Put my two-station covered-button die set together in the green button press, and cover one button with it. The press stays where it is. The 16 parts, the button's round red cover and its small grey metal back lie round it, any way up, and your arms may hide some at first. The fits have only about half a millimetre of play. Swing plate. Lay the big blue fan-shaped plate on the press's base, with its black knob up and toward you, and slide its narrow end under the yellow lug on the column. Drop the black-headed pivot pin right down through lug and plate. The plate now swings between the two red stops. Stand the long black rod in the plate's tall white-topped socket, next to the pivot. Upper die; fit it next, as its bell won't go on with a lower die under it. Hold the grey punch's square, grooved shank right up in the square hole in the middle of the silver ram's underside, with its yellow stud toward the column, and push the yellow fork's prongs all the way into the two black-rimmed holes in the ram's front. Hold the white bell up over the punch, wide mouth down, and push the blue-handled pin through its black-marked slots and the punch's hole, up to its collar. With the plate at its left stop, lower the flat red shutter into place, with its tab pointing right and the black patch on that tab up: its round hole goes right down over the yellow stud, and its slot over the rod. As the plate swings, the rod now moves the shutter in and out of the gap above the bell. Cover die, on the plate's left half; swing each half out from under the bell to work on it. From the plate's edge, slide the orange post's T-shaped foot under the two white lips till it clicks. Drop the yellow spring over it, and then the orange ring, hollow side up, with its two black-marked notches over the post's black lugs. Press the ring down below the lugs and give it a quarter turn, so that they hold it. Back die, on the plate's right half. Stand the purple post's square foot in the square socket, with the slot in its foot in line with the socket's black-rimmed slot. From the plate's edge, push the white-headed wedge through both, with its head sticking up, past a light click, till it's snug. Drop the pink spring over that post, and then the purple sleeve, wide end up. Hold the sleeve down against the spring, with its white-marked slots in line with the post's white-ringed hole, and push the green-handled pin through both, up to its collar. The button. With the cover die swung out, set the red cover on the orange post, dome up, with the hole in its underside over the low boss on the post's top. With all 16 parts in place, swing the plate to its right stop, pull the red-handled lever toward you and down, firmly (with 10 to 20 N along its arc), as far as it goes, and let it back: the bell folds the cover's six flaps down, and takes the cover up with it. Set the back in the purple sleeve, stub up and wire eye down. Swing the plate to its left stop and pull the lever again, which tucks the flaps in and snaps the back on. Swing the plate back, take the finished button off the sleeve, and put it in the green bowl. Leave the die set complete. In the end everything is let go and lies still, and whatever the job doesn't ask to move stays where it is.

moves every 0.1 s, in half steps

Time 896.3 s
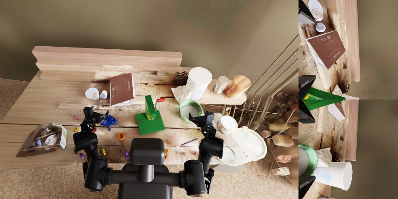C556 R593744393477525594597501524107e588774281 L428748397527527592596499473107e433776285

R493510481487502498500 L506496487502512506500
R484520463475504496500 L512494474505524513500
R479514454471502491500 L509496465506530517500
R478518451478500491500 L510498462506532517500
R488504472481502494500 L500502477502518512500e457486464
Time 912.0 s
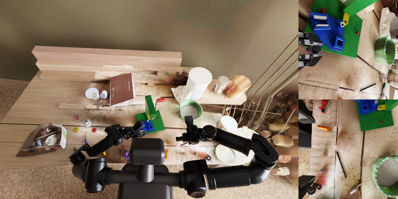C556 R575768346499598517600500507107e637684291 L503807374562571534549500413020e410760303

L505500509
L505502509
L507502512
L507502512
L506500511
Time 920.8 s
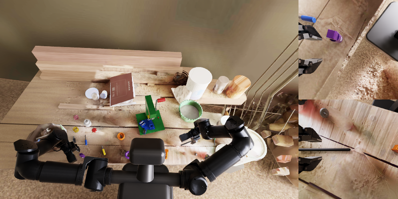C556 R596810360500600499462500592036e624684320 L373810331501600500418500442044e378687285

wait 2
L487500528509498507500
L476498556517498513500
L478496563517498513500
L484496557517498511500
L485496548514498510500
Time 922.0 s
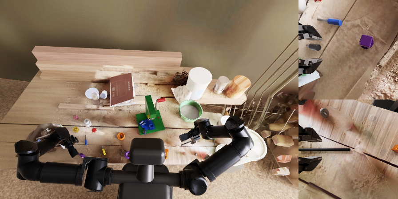C556 R596810360500600499462500592036e624684320 L365809349486598517420499439044e377691285

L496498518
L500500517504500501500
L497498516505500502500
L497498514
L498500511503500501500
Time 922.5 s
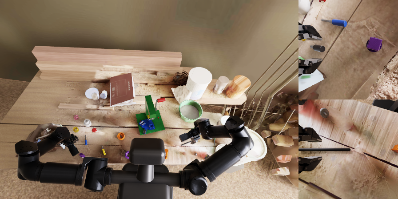C556 R596810360500600499462500592036e624684320 L364808352484597520421500439044e377692285

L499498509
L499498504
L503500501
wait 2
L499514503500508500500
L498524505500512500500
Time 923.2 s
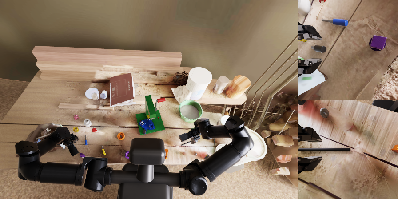C556 R596810360500600499462500592036e624684320 L364810353484597521419500442044e377693285

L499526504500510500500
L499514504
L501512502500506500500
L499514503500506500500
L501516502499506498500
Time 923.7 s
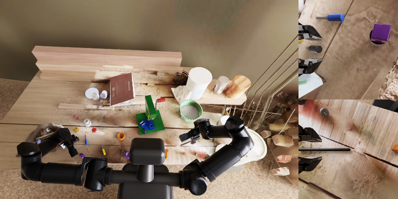C556 R596810360500600499462500592036e624684320 L364814353486597522415500447044e376698286

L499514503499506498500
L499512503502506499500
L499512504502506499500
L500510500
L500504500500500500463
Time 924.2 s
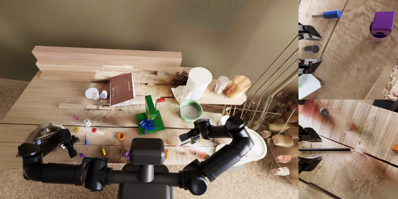C556 R596810360500600499462500592036e624684320 L363817354487596523413500450039e376700286

L501500502500500500463
L501500502500500500474
L501500502500500500489
L500500500500500500489
L500500500500500500489
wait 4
L508470504499500498490
L513440506499498496490
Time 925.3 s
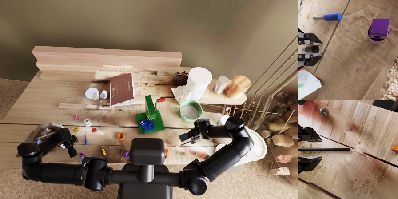C556 R596810360500600499462500592036e624684320 L364813353488597522414501450019e376699286

L533446522499492492490
L555470533497486486490
L571484536497484480490
L567486539499484479490
L567490539498484482490
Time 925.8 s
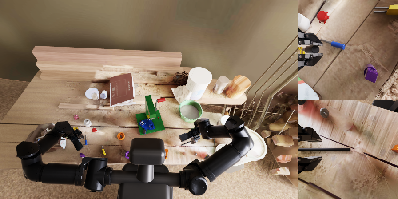C556 R596810360500600499462500592036e624684320 L378807360499598517422510438019e376700287

L569492539498484482490
L546494528500490487490
L542494527500490487490
L556492531498484484490
L569492539499484479490
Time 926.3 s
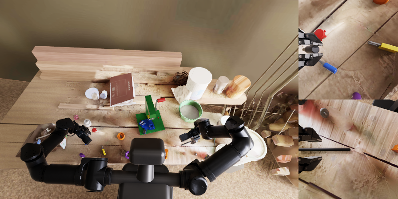C556 R596810360500600499462500592036e624684320 L392806366510598515433518428019e377709288

L546494528500490487490
L544494529500490487490
L558492532498486484490
L571492536497484480490
L547492525499490485490
